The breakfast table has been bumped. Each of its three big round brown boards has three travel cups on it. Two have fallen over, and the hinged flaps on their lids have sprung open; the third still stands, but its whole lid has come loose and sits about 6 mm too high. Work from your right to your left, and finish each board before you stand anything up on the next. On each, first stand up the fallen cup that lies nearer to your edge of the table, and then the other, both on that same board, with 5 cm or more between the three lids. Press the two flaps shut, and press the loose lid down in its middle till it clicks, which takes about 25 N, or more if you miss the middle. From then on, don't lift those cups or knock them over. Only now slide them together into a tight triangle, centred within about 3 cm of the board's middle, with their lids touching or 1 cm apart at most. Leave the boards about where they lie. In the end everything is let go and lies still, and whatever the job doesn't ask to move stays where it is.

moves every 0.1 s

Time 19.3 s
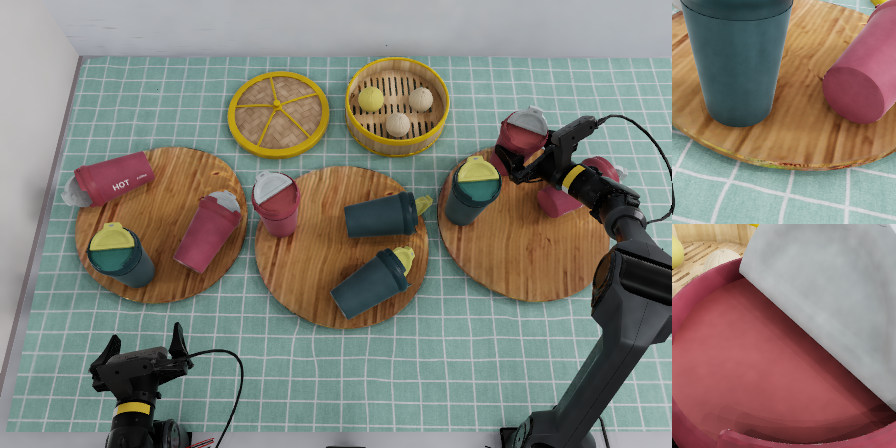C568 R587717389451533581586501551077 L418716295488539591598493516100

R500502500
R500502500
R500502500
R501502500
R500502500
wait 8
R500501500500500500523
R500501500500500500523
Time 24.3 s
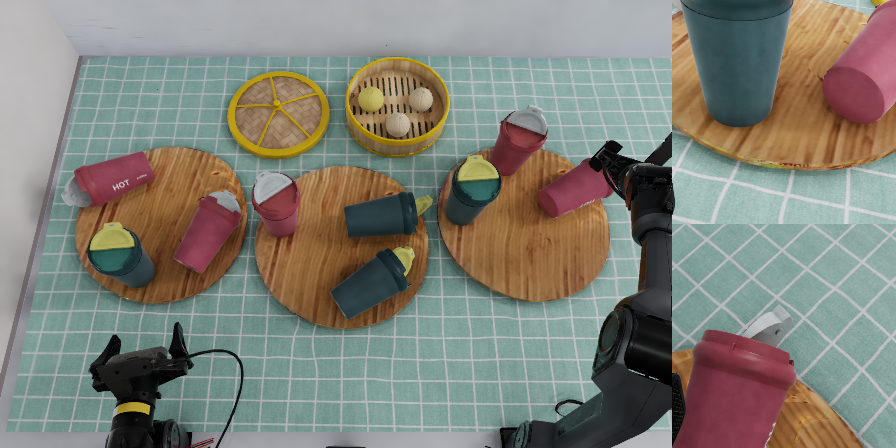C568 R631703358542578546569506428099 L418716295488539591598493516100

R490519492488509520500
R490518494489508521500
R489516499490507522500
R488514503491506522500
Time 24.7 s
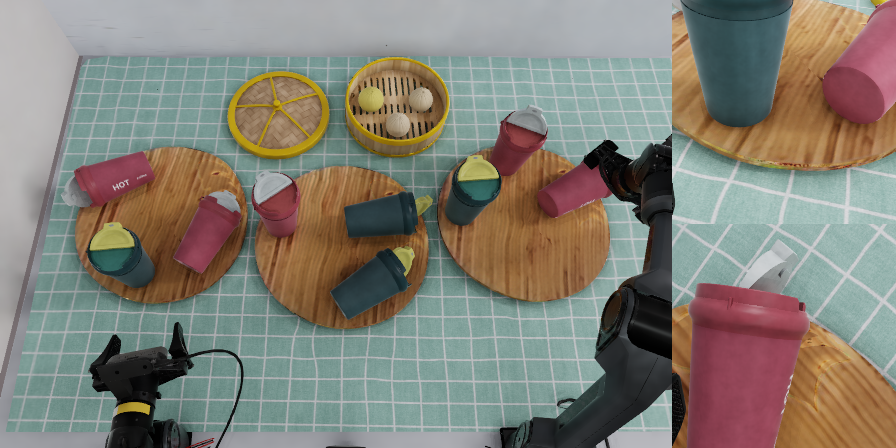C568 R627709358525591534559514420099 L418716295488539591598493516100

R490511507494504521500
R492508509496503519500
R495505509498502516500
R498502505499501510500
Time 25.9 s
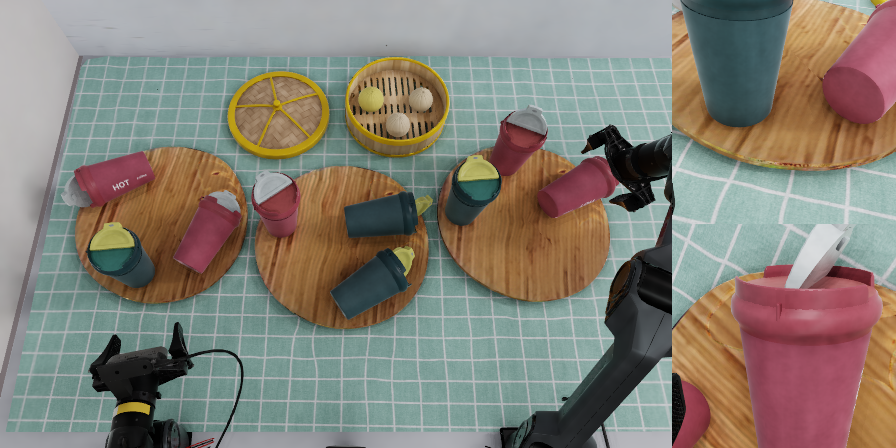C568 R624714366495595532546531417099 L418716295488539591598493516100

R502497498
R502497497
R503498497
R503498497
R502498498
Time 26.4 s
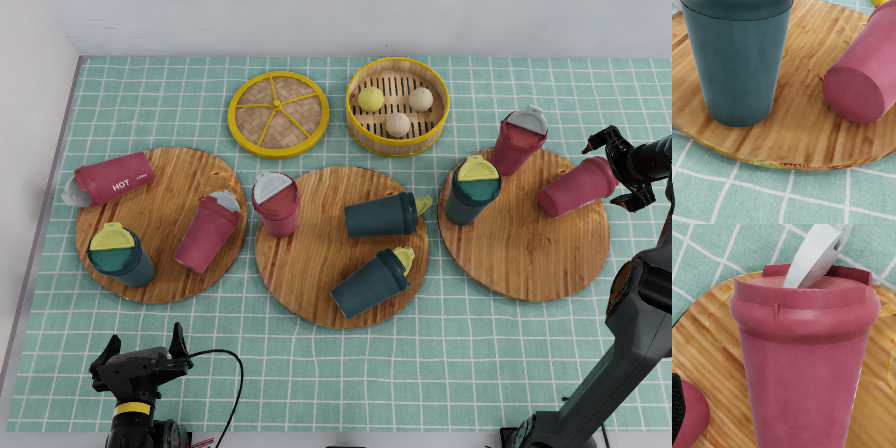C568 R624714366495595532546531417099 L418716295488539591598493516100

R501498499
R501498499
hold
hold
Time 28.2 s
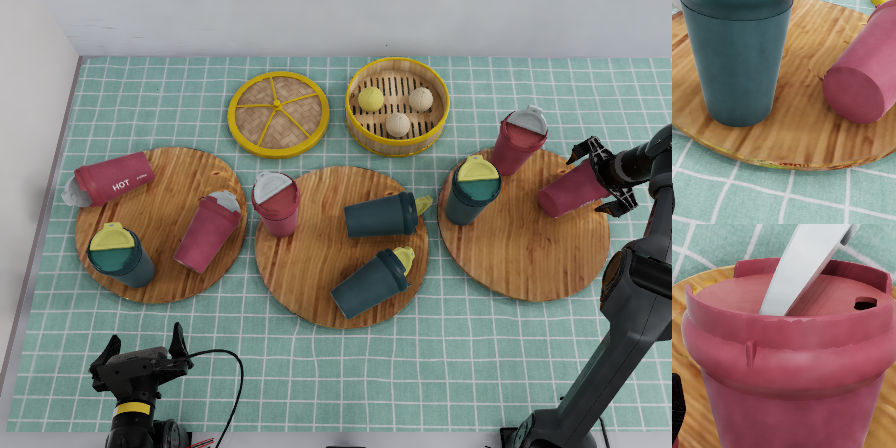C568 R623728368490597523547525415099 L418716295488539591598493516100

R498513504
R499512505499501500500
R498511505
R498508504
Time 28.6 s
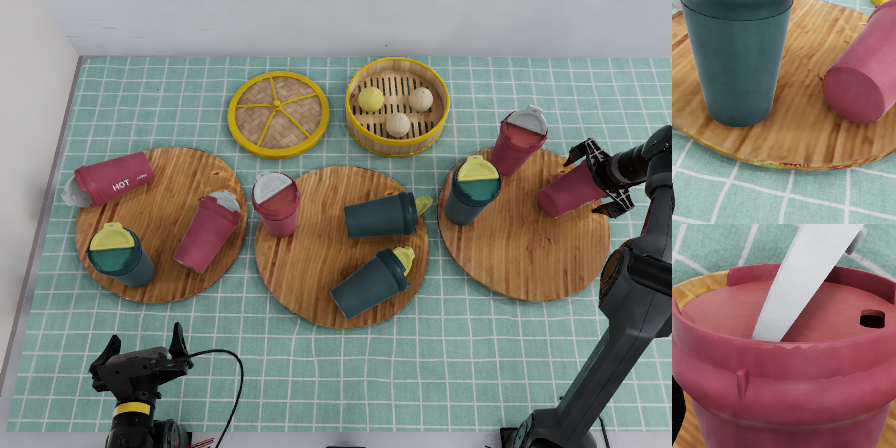C568 R623731368490597522547524415099 L418716295488539591598493516100

R498506502
R499504503
R499503503
R498503503
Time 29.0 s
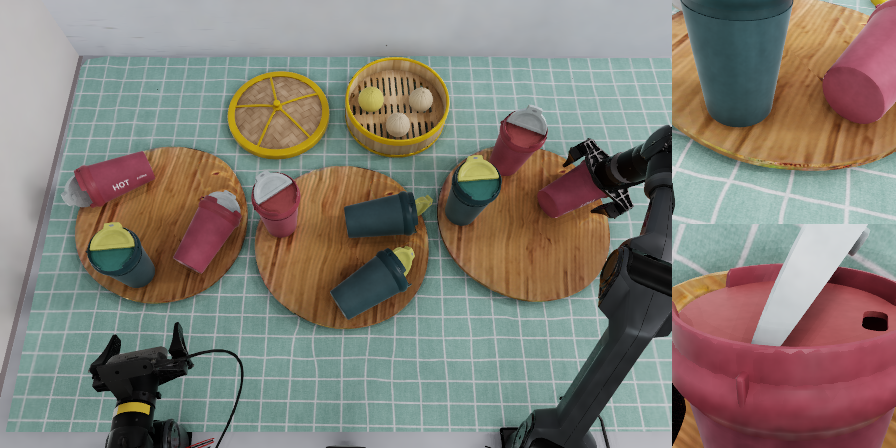C568 R623731369490597522547524415099 L418716295488539591598493516100

R498504502
R499503502
R500503501
R500502499
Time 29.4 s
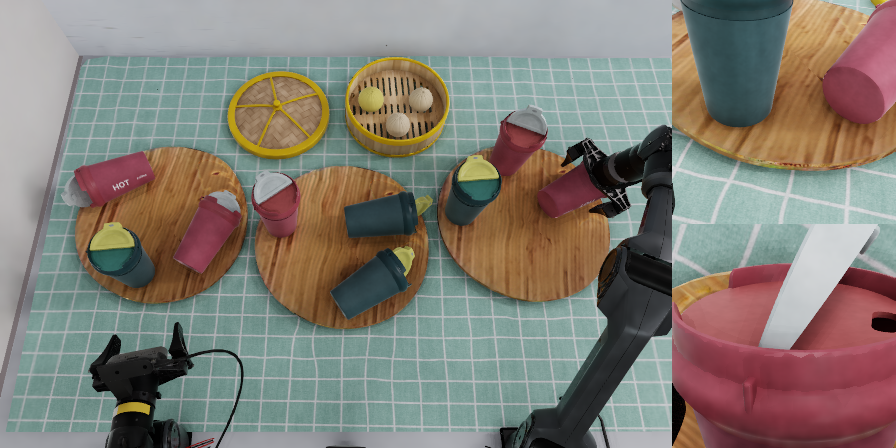C568 R622732369490597522546524415099 L418716295488539591598493516100

hold
hold
hold
hold
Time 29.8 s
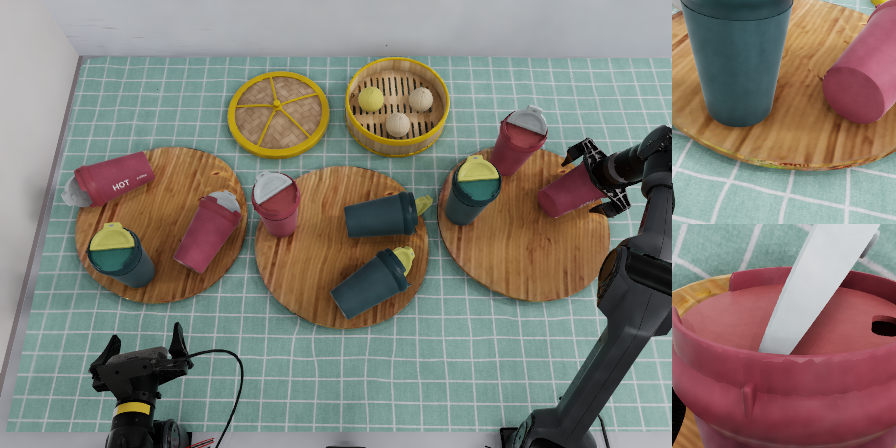C568 R622732369491597523546524415099 L418716295488539591598493516100

hold
hold
hold
hold
hold
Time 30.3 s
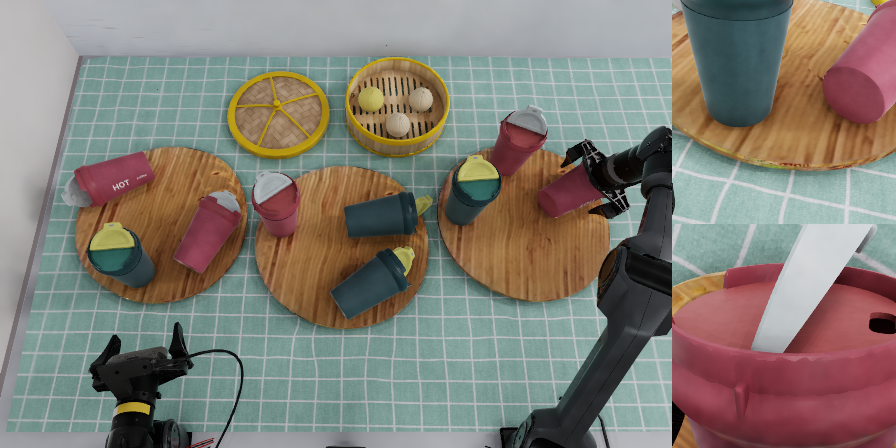C568 R622732369490597522546524415099 L418716295488539591598493516100

R500498501500500500467
R500499501500500500467
R500498501500500500481
R500498501500500500490
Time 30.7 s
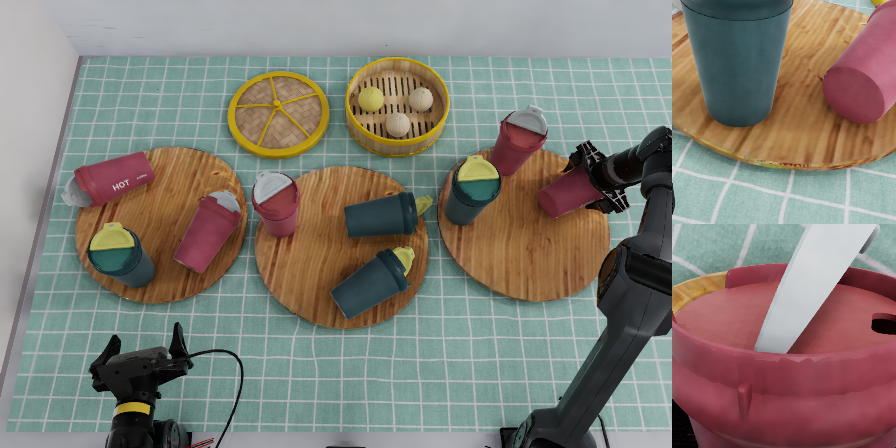C568 R622732369490597522546524414077 L418716295488539591598493516100

R500499501500500500490
R500499501500500500490
R501495501
R501491500
R499479503504499499490
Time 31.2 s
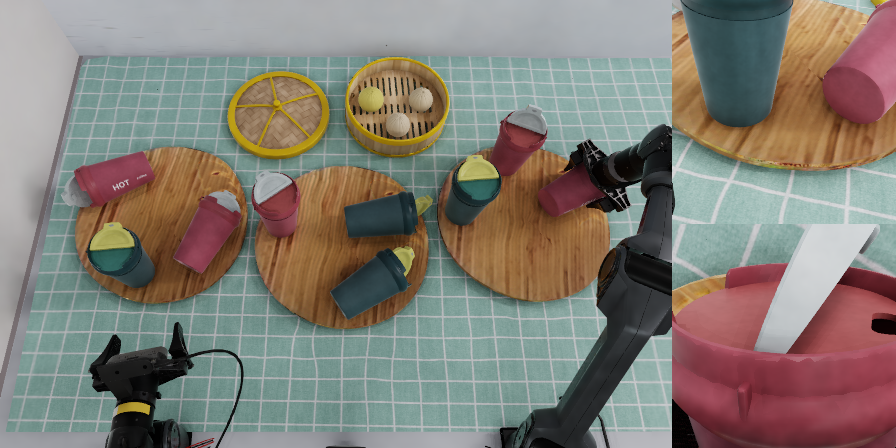C568 R622732369491597522546524414077 L418716295488539591598493516100

R498469506508498498490
R495458509515497495490
R493452512521496493490
R493453515525496491490
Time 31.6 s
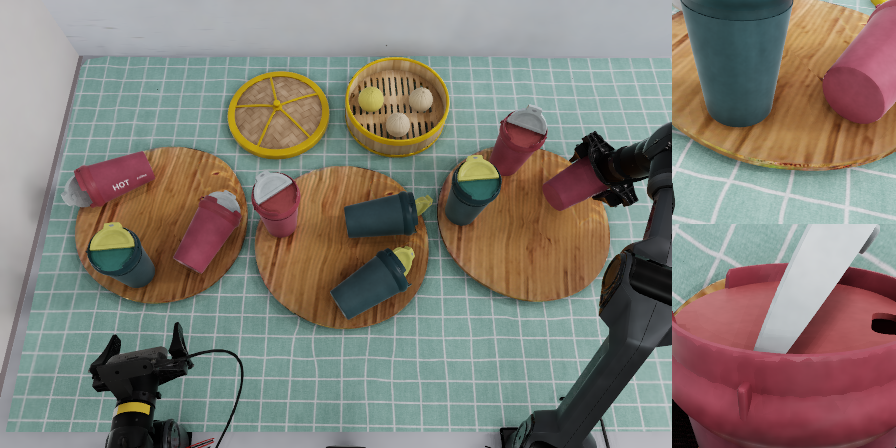C568 R621721370495594533550531419077 L418716295488539591598493516100

R494456517526497490490
R497460517526499489490
R500462516525500488490
R504463514525502486490
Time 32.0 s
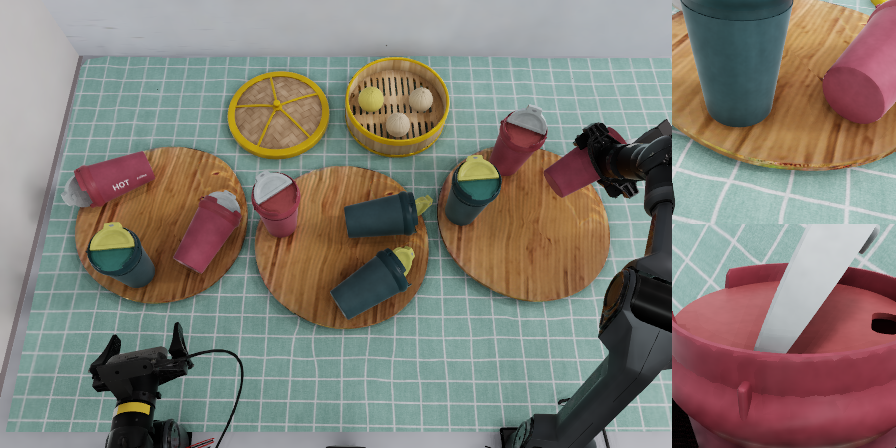C568 R620712374505584555556543429077 L418716295488539591598493516100

R506463513525503485490
R508464512524504484490
R510465511523505483490
R512466508522507482490
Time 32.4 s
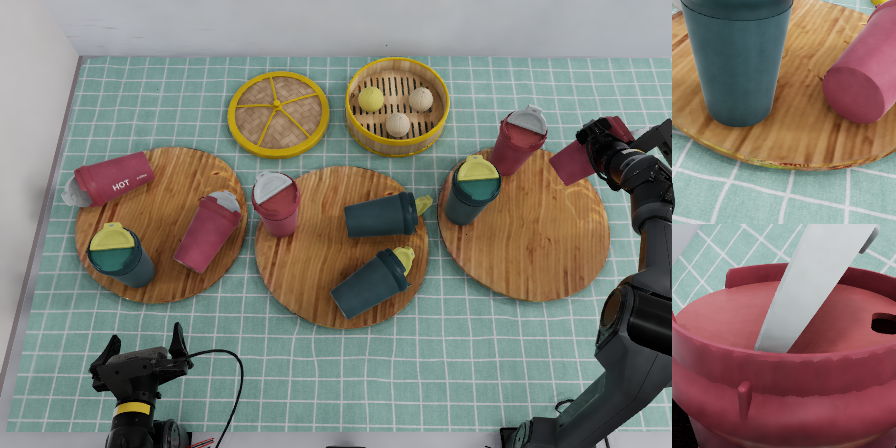C568 R622705377520568571562547437077 L418716295488539591598493516100

R513467506522507482490
R512470503521508481490
R513472500520508479490
R512476496518510478490
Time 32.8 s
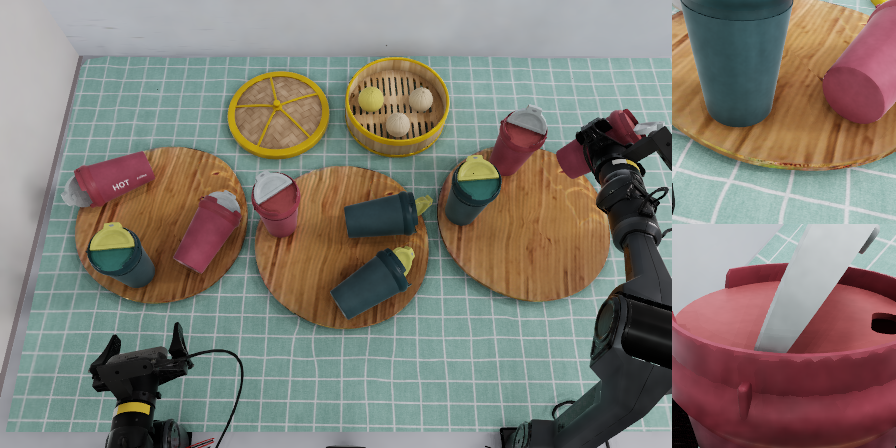C568 R624701378536549579567545441077 L418716295488539591598493516100

R512480493517511477490
R509487489514511476490
R507493486512511475490
R504504482507511474490
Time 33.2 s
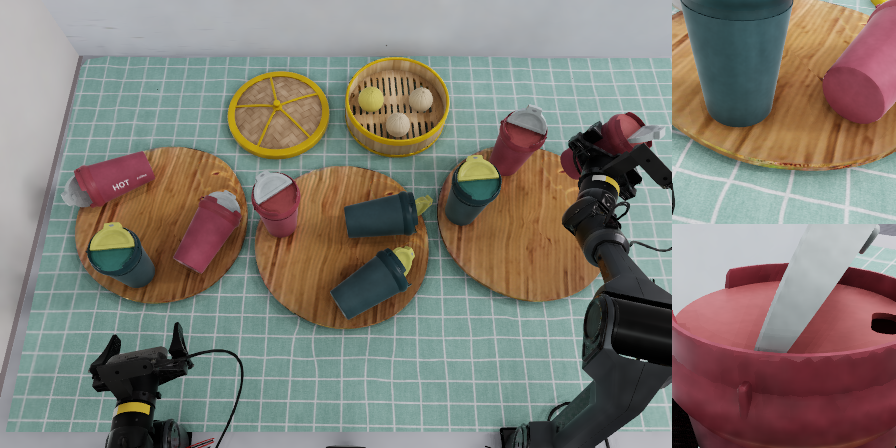C568 R624700375553528580572535440077 L418716295488539591598493516100

R502514478503511474490
R501518476499510477490
R500516477498508480490
R501511481498506483490
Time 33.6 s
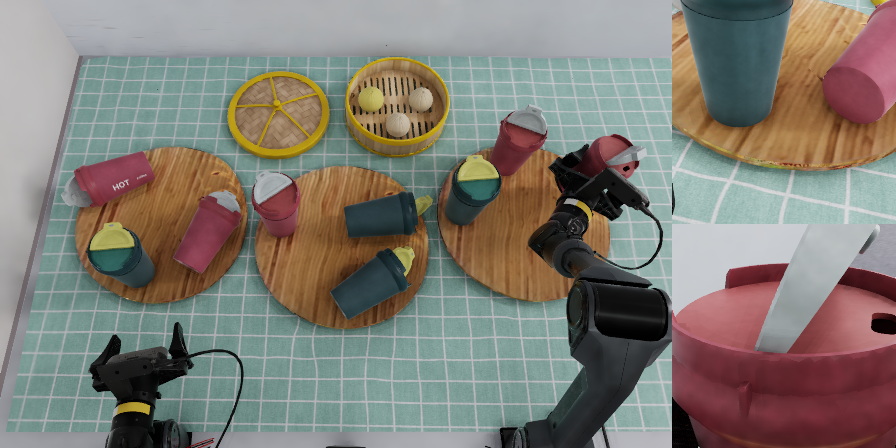C568 R623708369563518575573517434077 L418716295488539591598493516100

R502506484499505486490
R502503487499505488490
R502502488499504490490
R502501489499504491490
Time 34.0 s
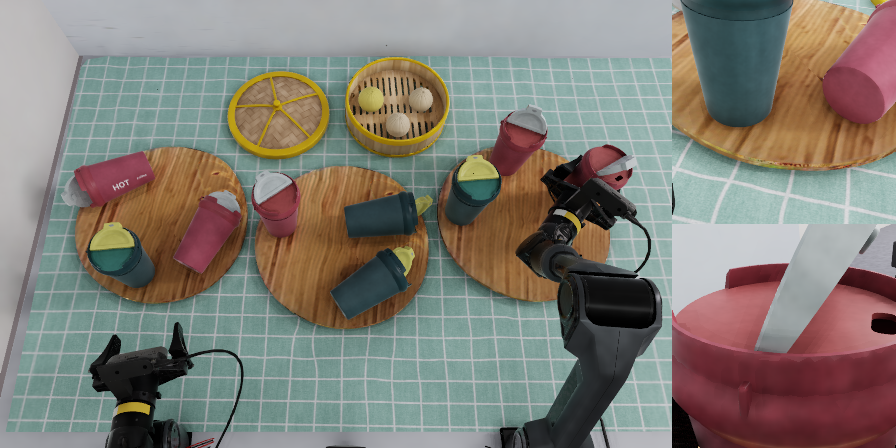C568 R622711366566515573573508432077 L418716295488539591598493516100

R502501489499503492490
R502501489499503492490
R502501490499503492490
R502501490499503492490
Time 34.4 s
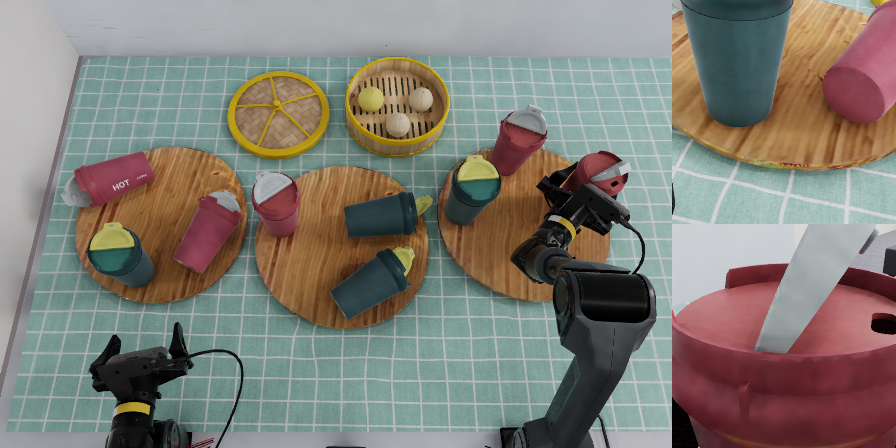C568 R621714364568514572573503432077 L418716295488539591598493516100

R503499491499503494490
R504496493500503495490
R504494494501502496490
R505494495501502496490
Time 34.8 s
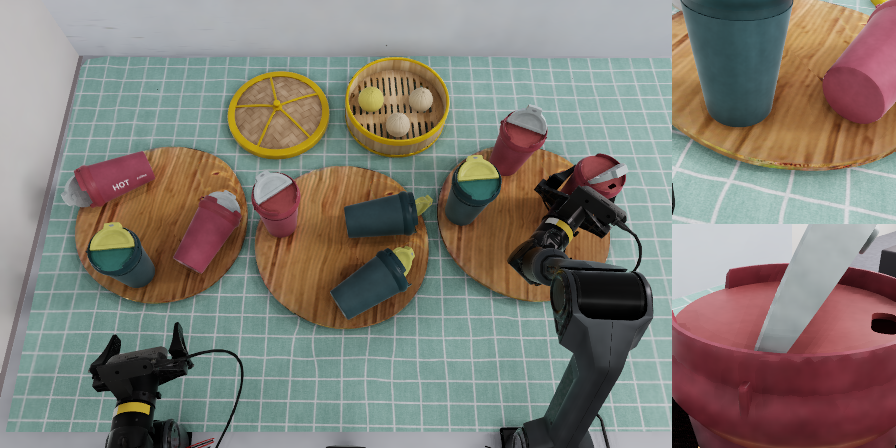C568 R620715363568514572573500431077 L418716295488539591598493516100

R505494495501502496490
R505493495502502496490
R504494496502502497490
R503496497
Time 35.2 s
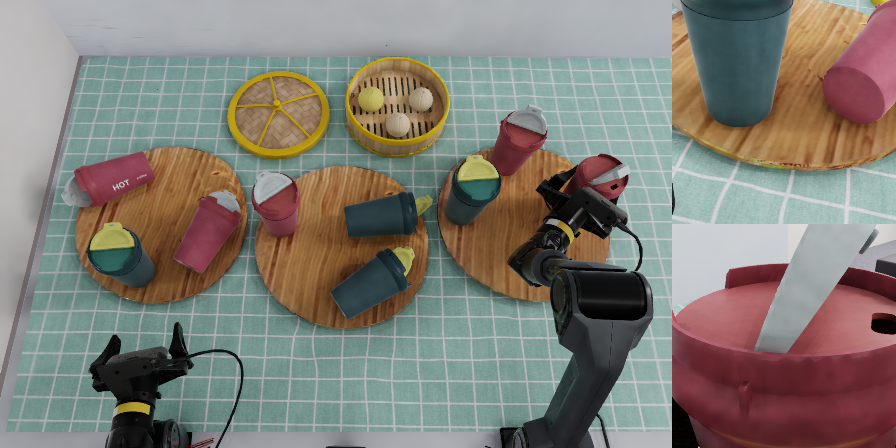C568 R621713362569511571572499430077 L418716295488539591598493516100

R502499498
hold
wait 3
R500502500
R500504501
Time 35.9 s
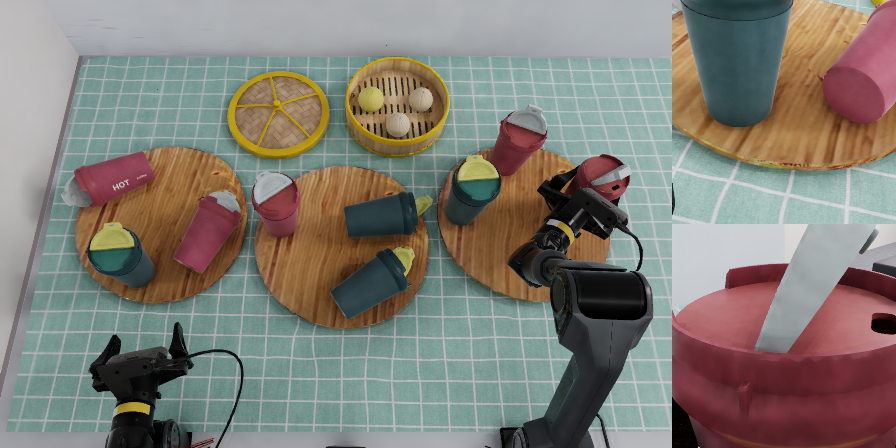C568 R621713362570510571571499430077 L418716295488539591598493516100

R501507501
R501508501
R501508501500500501490
R500505502
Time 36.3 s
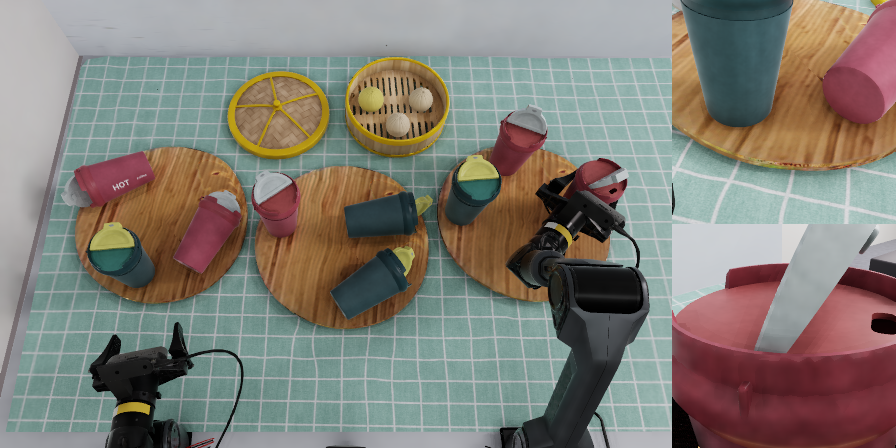C568 R622716361570511570571497430077 L418716295488539591598493516100

R500504502
R500504502
R500502503
R499502503
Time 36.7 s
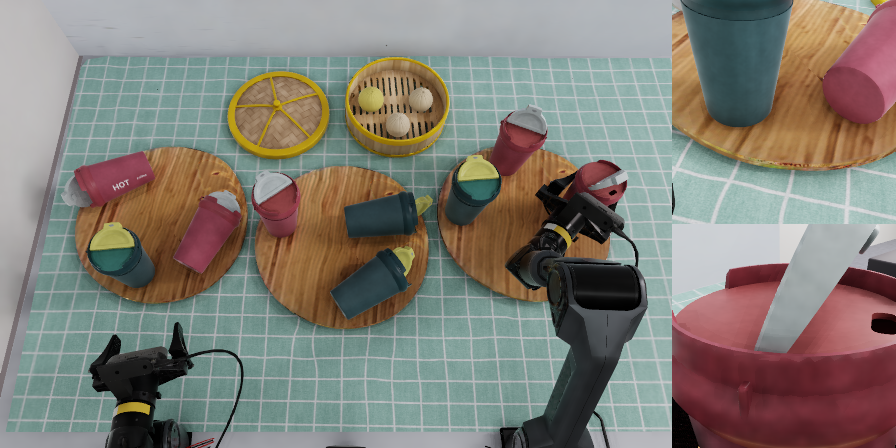C568 R622717361571510570570498429077 L418716295488539591598493516100

R499502503
R499502503
R499502503
R499502503
R499502503
R499502503
R499502502
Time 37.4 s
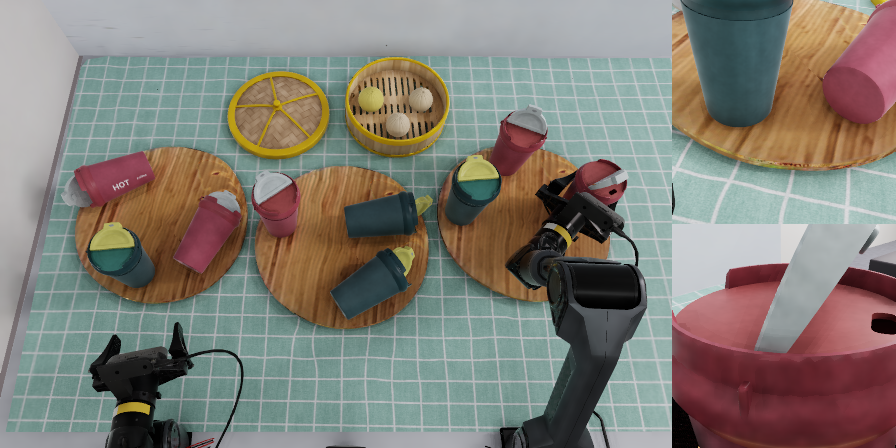C568 R622717362570510570571498429077 L418716295488539591598493516100

R499502501
R499502501
hold
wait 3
R499501500499500500523
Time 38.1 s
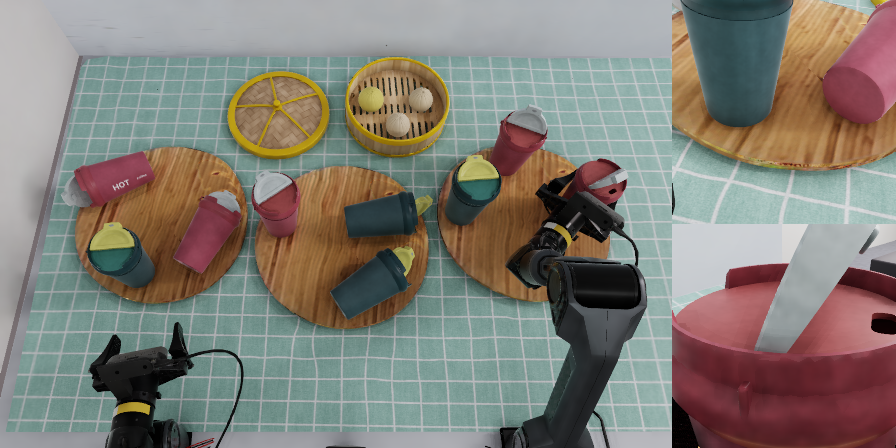C568 R622717362570510570571499429081 L418716295488539591598493516100

R499501500499500500523
R499501500499500500515
hold
hold
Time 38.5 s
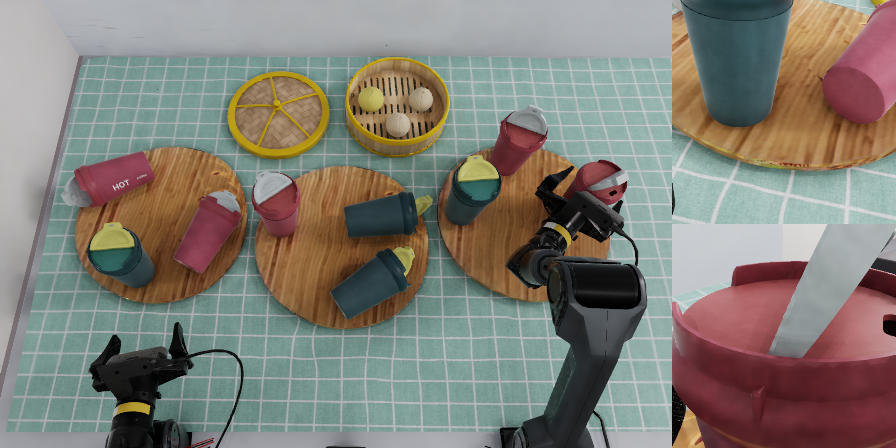C568 R622717362570511571571499430099 L418716295488539591598493516100

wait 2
R497497496
R495495493499500500500
R489488486498500501500
R484483478497501501500
R476475469495500502500
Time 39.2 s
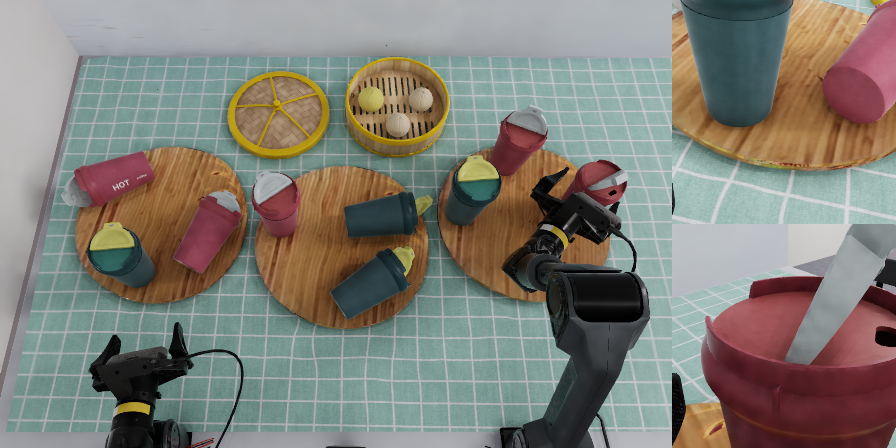C568 R617713359569513571572498431099 L418716295488539591598493516100

R472470462494500502500
R470469461496492503500
R470472462499485503500
R471481469500480503500
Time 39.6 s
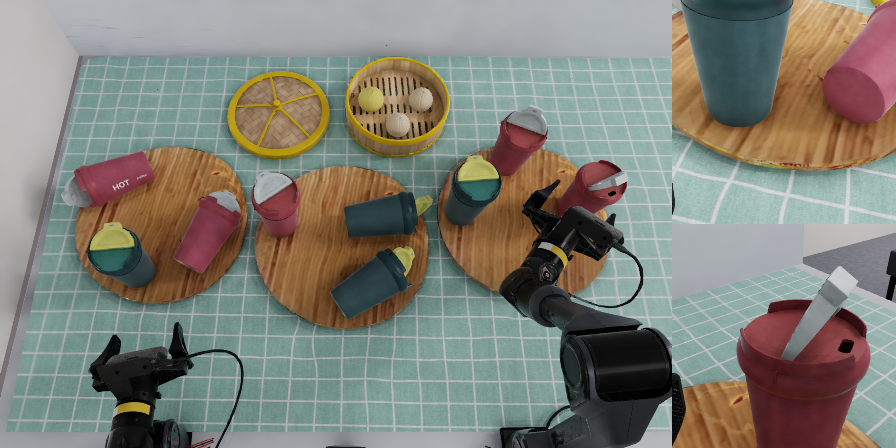C568 R607703347561517577578498438099 L418716295488539591598493516100

R469487477501477502500
R466493485500475502500
R466497487499475501500
R464502490498475501500
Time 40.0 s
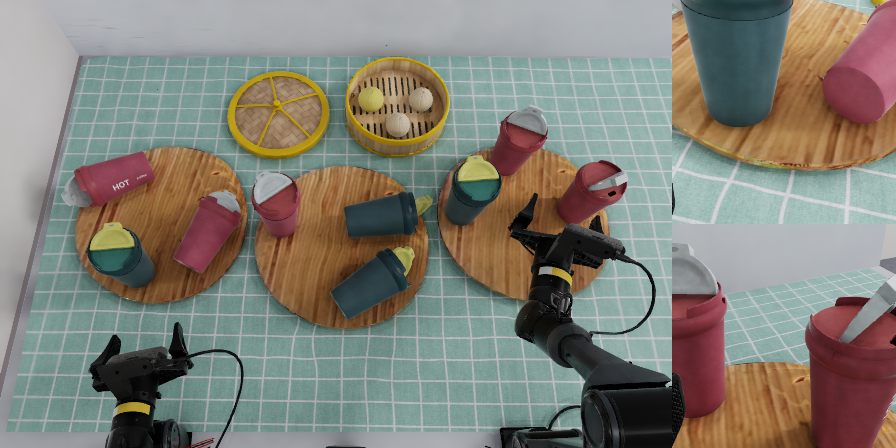C568 R596700343537518591593499462099 L418716295488539591598493516100

R462505492498475500500
R461507494497476500500
R461509495496476499500
R463511497495476499500
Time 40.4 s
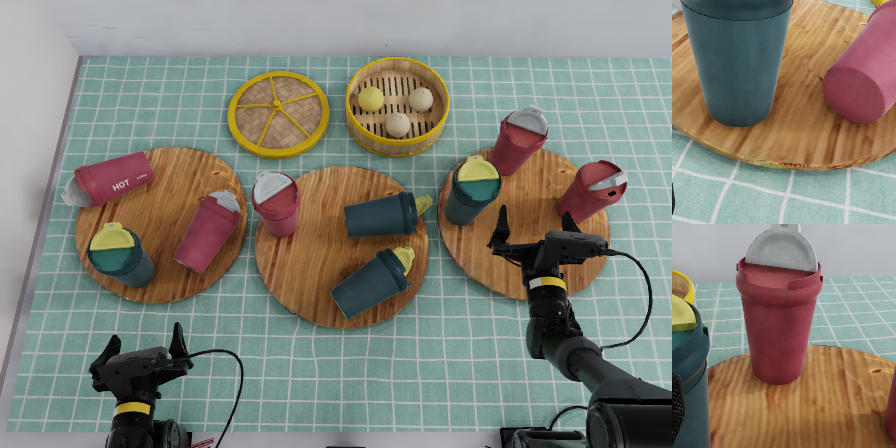C568 R583702342511521597599498489099 L418716295488539591598493516100

R466512498495477499500
R475510498496484500500
R480511500496486501500
R484511502496488501500
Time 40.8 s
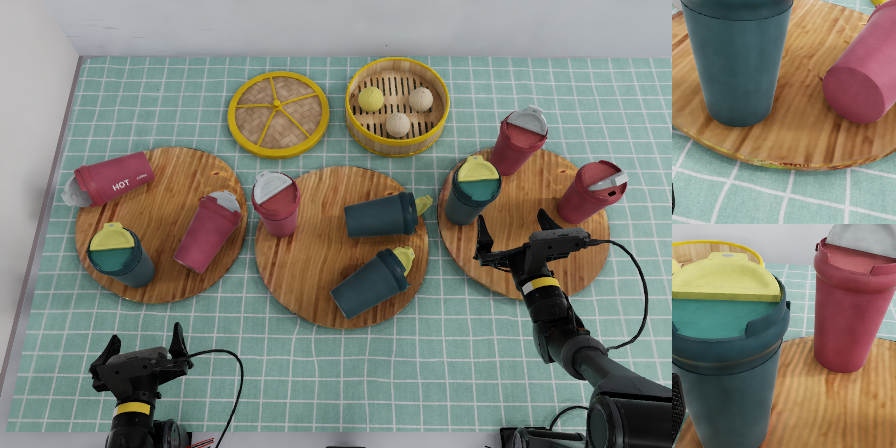C568 R574705342492525596600497509099 L418716295488539591598493516100

R485510503496488502500
R486508503497490501500
R489506503498492502500
R492506503498493502500
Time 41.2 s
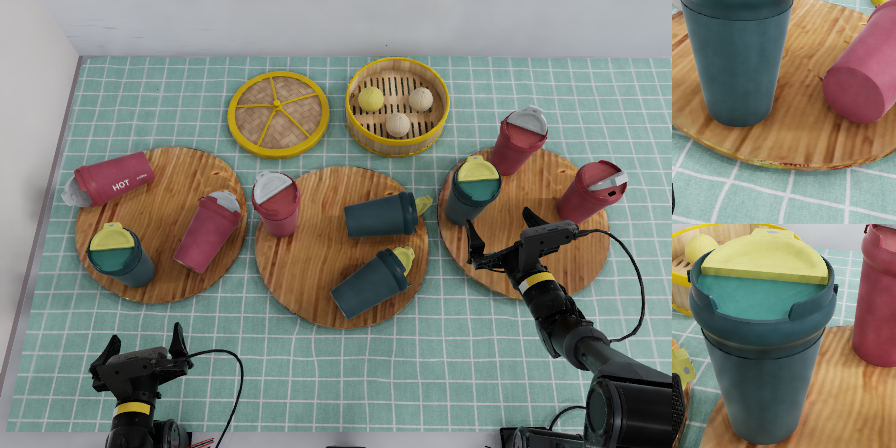C568 R570708343481529594598498521099 L418716295488539591598493516100

R494505503498494502500
R493505502498493502500
R493505502498493503500
R495503502499495503500
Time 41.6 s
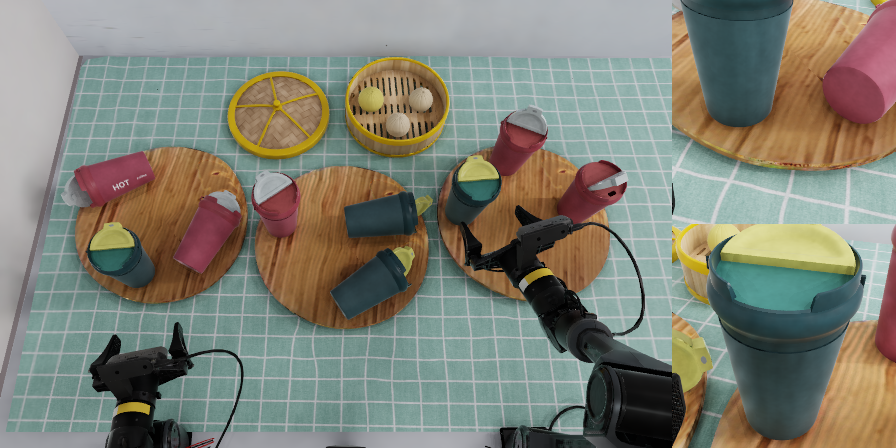C568 R567710344473531591596500529099 L418716295488539591598493516100

R497501501500497502500
hold
hold
R501499501
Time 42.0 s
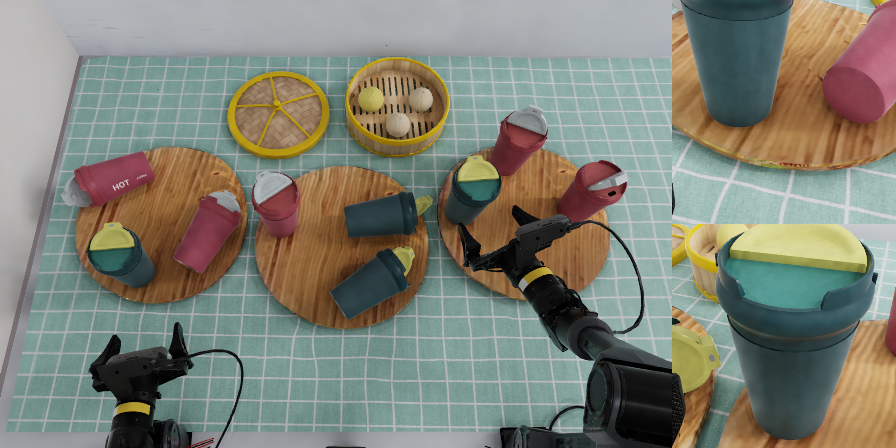C568 R567710344471532590595500530099 L418716295488539591598493516100

R501499501
hold
hold
hold
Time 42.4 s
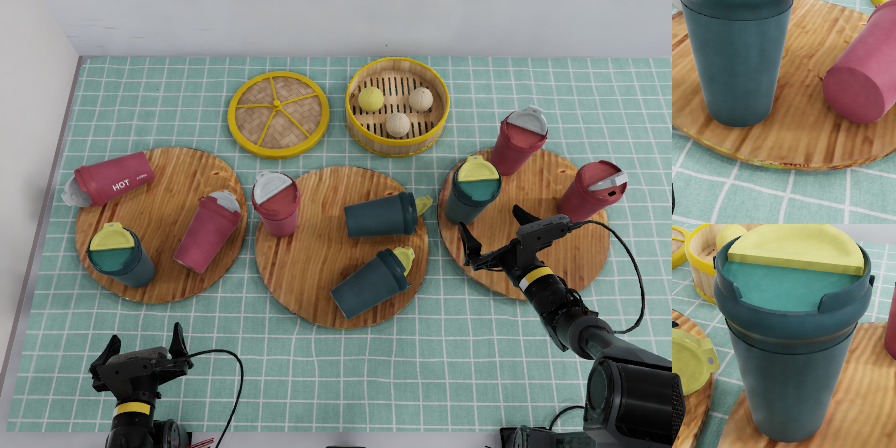C568 R567710344471531591595501530099 L418716295488539591598493516100

hold
R499501504
R498502508
R494505518
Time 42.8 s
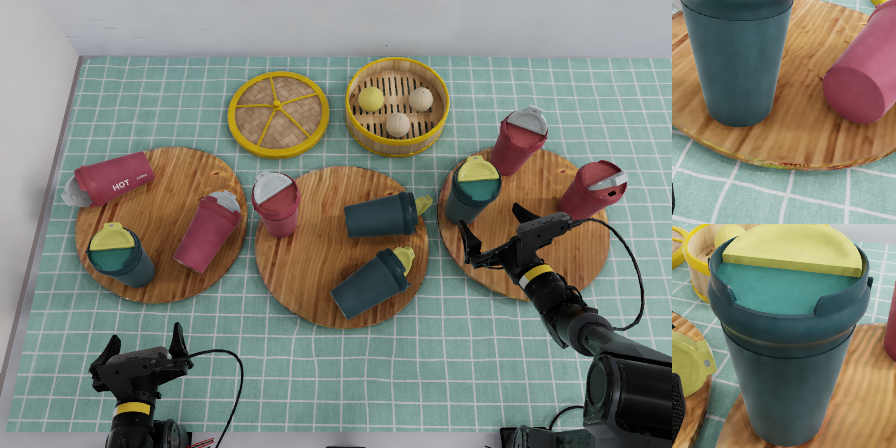C568 R567711346471531591595501530099 L418716295488539591598493516100

R491507525
R493506520
R495506518
R495507516
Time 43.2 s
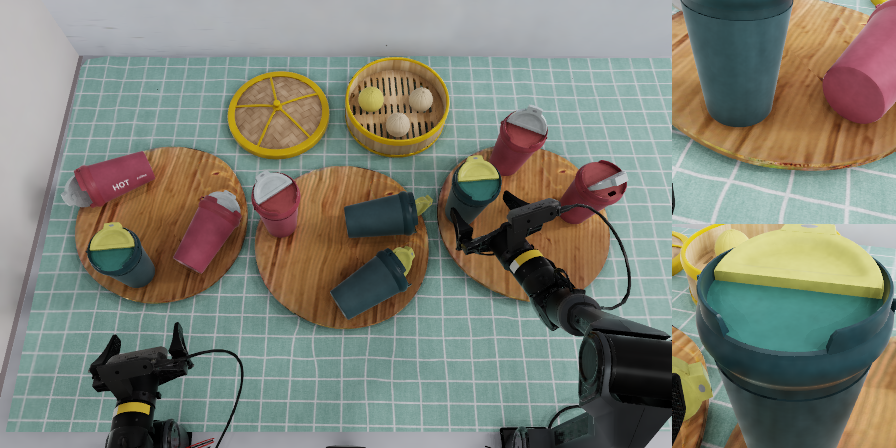C568 R564712353470530591595502531099 L418716295488539591598493516100

R495507517499502499500
R496507514
R497506512
R498505510
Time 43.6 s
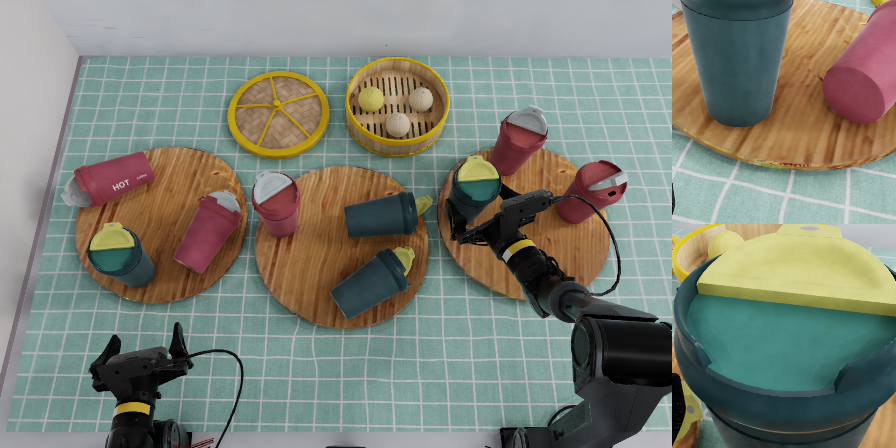C568 R563714357471530591595502530099 L418716295488539591598493516100

R498505508
R497505508
R497505508
R498504507
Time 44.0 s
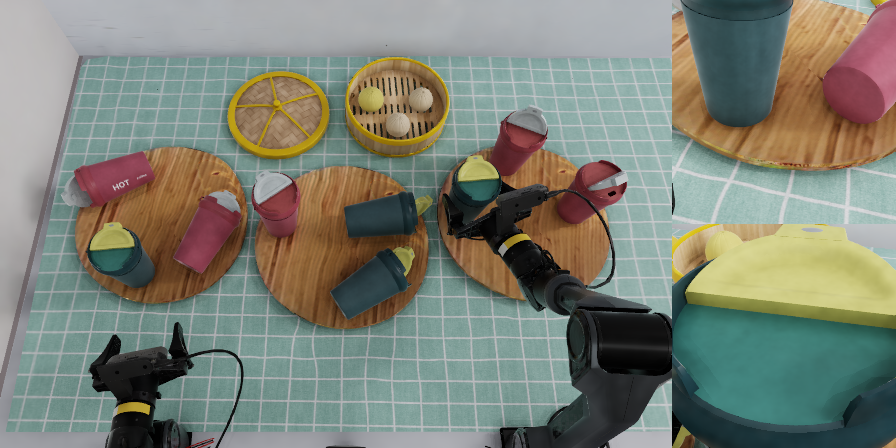C568 R562715360471530591595502530099 L418716295488539591598493516100

R499503504
R500503502
R500503501
R500502500
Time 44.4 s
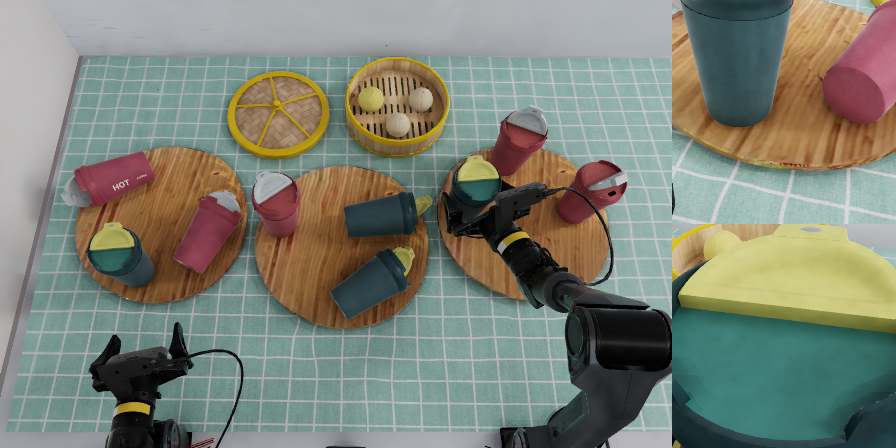C568 R562715361471530591595502530099 L418716295488539591598493516100

hold
hold
hold
hold
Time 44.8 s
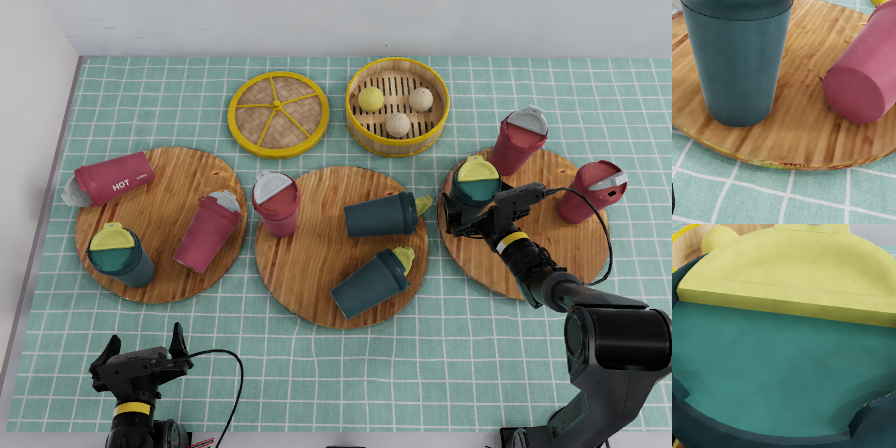C568 R562716361472531591596502529099 L418716295488539591598493516100

hold
hold
hold
R500499500501500501467
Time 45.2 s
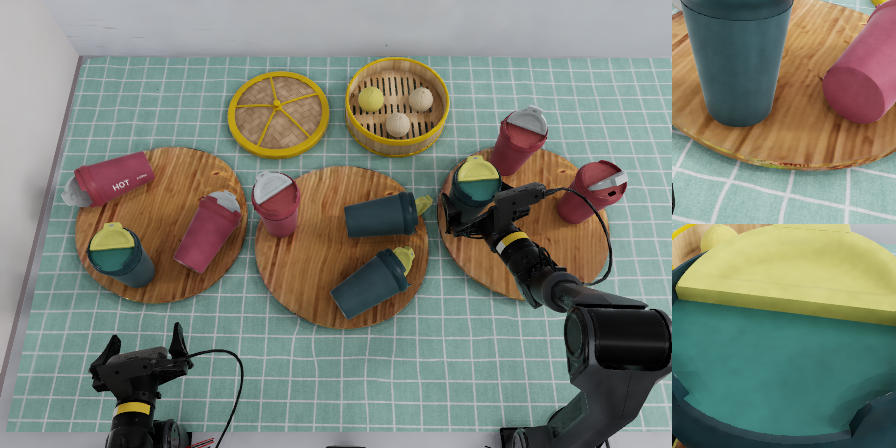C568 R562716361472532591596501529092 L418716295488539591598493516100

R500499500501500501467
R500499500501500500481
R499499500501499500489
R499499500500499500489
R499499500500500501489
R503499498
R506498496
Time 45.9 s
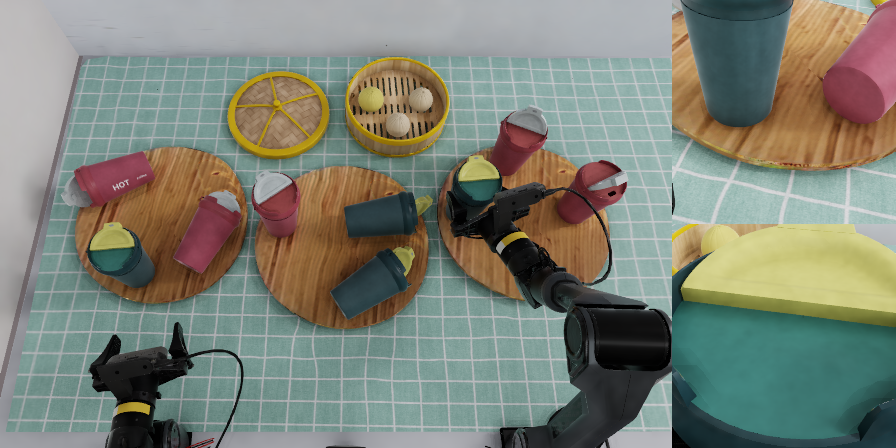C568 R562716361472531591596502529077 L418716295488539591598493516100

R516497491
R525497486
R532498481
R532498480
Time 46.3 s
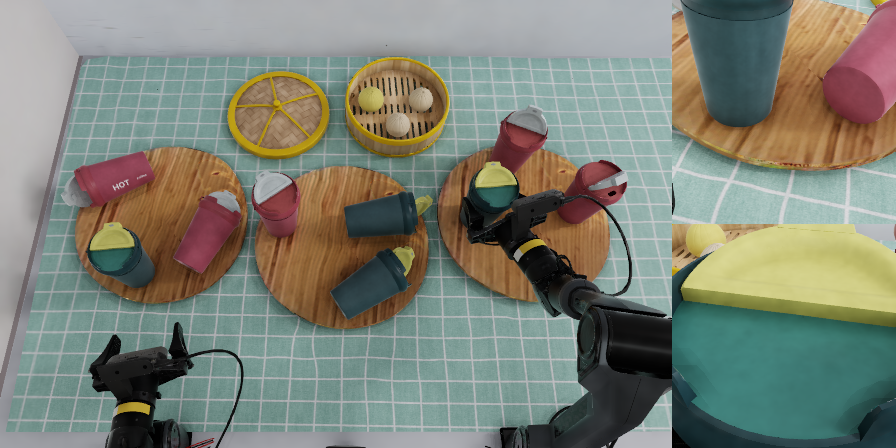C568 R570716357472531591596502529077 L418716295488539591598493516100

R526498483
R522498485
R518498487
R516498488
